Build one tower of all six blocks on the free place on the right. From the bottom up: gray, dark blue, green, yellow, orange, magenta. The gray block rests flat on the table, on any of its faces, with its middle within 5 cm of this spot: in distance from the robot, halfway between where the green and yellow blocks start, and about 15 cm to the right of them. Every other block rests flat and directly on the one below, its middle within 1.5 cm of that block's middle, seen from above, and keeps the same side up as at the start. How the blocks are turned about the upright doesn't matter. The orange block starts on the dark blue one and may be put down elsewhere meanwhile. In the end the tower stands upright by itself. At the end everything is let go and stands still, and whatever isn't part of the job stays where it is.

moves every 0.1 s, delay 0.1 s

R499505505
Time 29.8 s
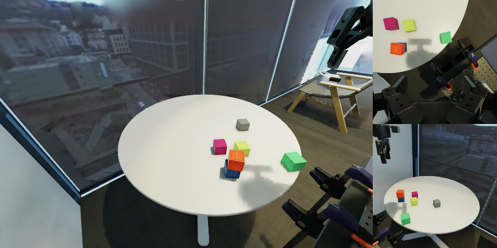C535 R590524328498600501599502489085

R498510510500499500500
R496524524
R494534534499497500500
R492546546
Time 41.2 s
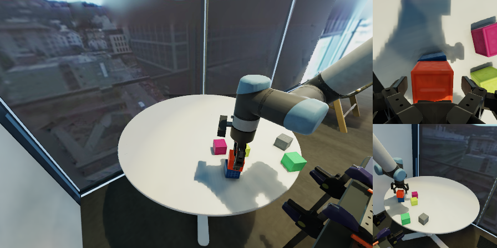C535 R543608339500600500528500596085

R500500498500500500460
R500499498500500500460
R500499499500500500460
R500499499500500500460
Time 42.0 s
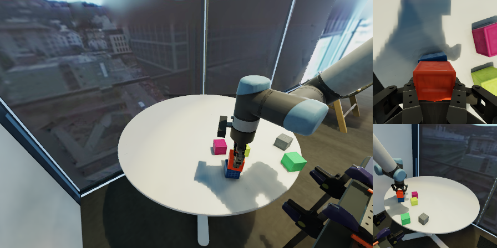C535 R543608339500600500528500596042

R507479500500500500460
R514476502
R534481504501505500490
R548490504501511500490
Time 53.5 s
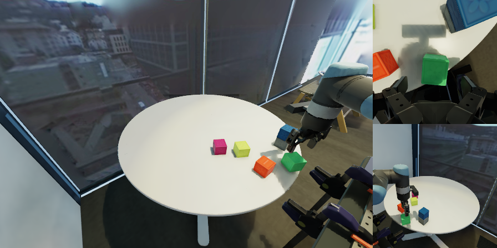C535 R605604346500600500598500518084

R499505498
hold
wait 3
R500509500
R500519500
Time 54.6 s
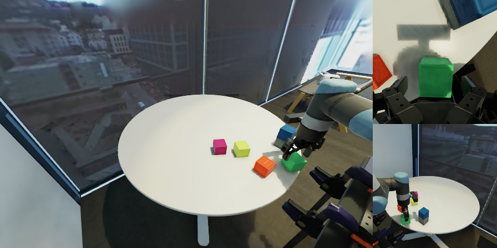C535 R605617345500600500599500515084

R500513500
R501509500
R501503500
hold
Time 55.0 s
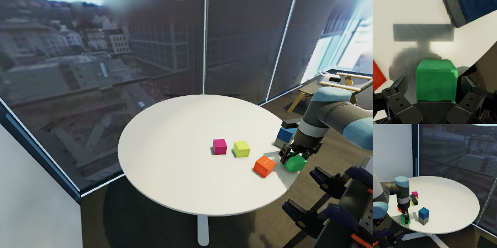C535 R605621345500600500599500515084

R500500500500500500460
R500499500500500500460
R500499500500500500460
R500499501500500500460
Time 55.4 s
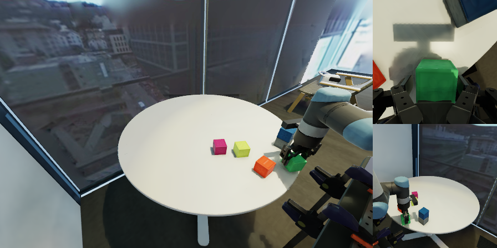C535 R605621345500600500599500515052

R500499501500500500460
R500499501500500500460
R500493500500500500460
R500487500500500500460
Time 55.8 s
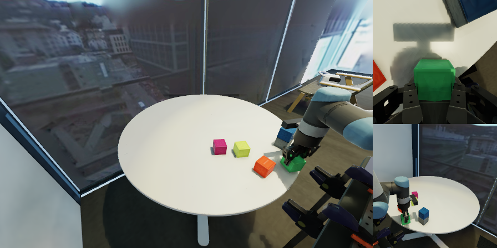C535 R605620345500600500599500515041

R501469502500500500460
R501456503
R502440509501496500490
R502435512501492500490
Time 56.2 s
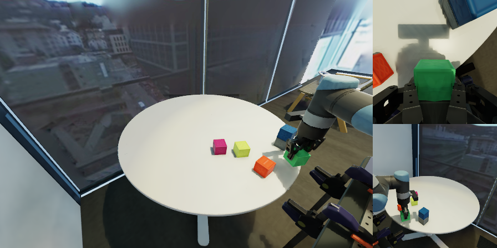C535 R605607346500600499599500516041

R505435523501487500490
R507439531500485500490
R511456545500483500490
R513469553500483500490
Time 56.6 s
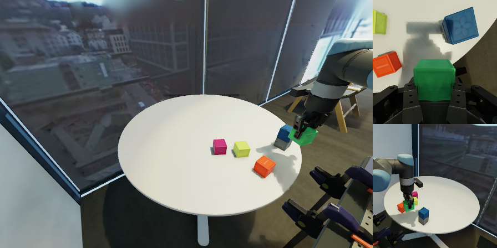C535 R607585356500600499594500533041

R514492555501483500490
R513505552500484500490
R509514535500486500490
R506513523500488500490
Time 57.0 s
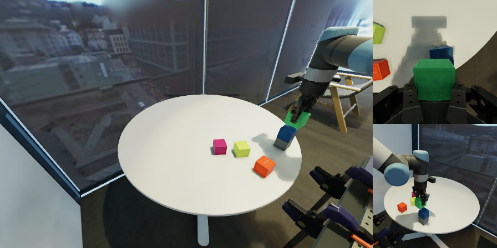C535 R612585374500600499586500552041

R503508508500493500490
R502504505500497500490
hold
hold
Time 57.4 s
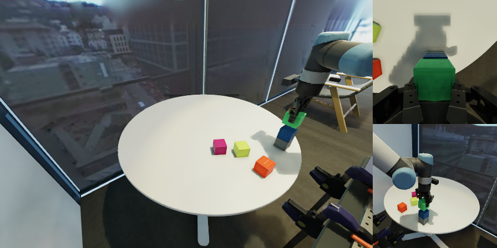C535 R612587376500600500582500557041

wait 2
R501507501
R501513500
R501516500
R500513499
R500509499
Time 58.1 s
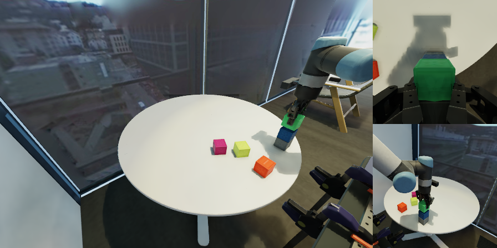C535 R613591376500600500582500557041

R500507499
R500504499
R500503499
R500501498500500500540
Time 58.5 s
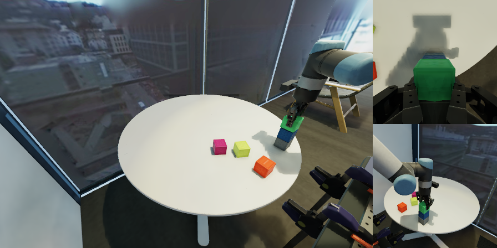C535 R613593376500600500582500557041

R500501499500500500540
R500500499500500500540
R500500499500500500537
R500492499500500500524
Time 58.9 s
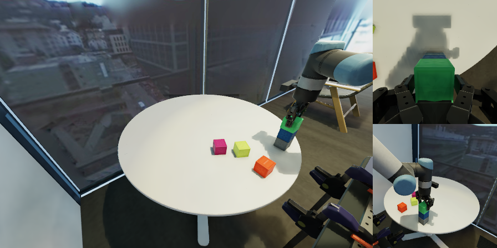C535 R613593376500600500582500557074

R500485499500500500511
R499468500
R497458500
R482460498500492500500
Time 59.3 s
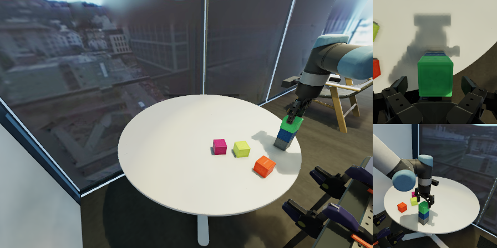C535 R613584375500600499582500557085

R466471495500485500500
R445493491500476500500
R435507489501473500500
R430524488501468500500
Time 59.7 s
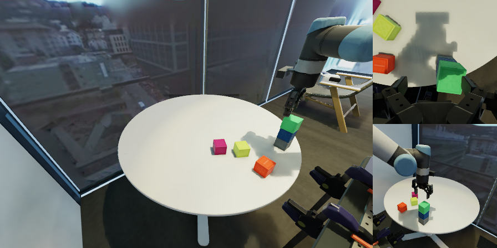C535 R597579373500600499567501575085

R432531488501467500500
R436539489500466500500
R439543489500466500500
R446545491500467500500
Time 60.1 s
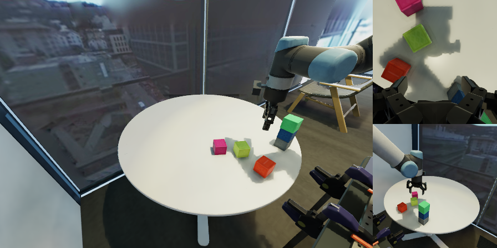C535 R574592369500600500531500595085

R452545492500469500500
R466534495500474500500
R477524496500478500500
R489510498500487500500
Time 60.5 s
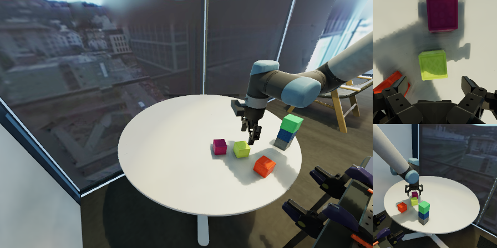C535 R561605366500600500497500600085

R494505499500494500500
R498500500
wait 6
R499510500
R500519500
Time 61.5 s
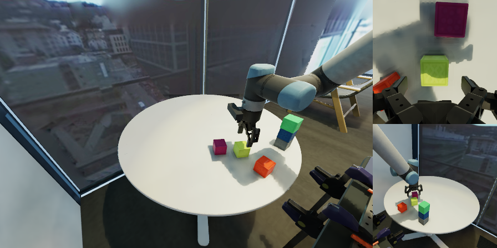C535 R559607366500600500492500600085

R500530500
R500534499
R500530499
R501523499
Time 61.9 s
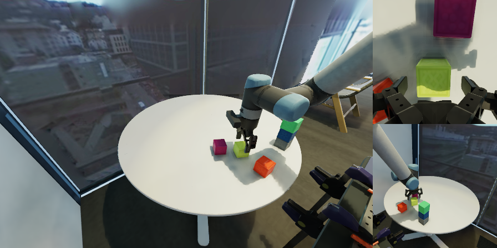C535 R559618367500600500492500600085

R501513499
R501510499
R501504499
R501502499
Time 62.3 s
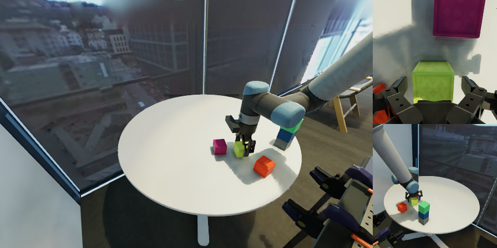C535 R559621367500600500492500600085

R501500499500500500460
R501499499500500500460
R501499499500500500460
R501498499500500500460
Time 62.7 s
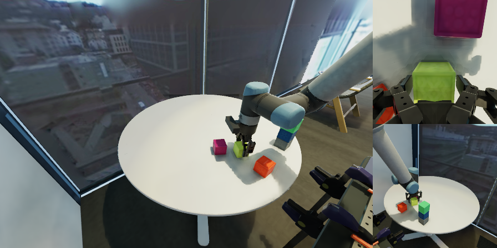C535 R559622366500600500492500600053

R501499500500500500460
R500499500500500500460
R500491500500500500460
R500483500500500500460
